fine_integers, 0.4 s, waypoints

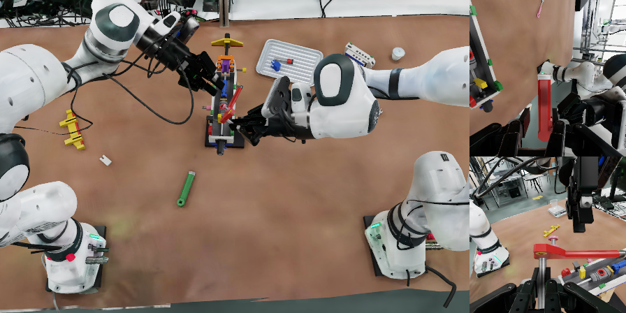R 210 -6 403, 27 83 -50, 91 -39 -15, 12. L 311 42 430, -42 -76 -50, -7 -53 85, 35. Camera -271 20 1221, 43 -2 -90, -4 -100 0
21049,-552,40299,-19400,-11643,-9914,1194,31104,4198,43024,20998,-3244,-4218,3533

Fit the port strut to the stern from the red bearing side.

21160,360,40414,-19481,-11371,-9666,0,31048,4243,42952,21013,-3210,-4277,3568
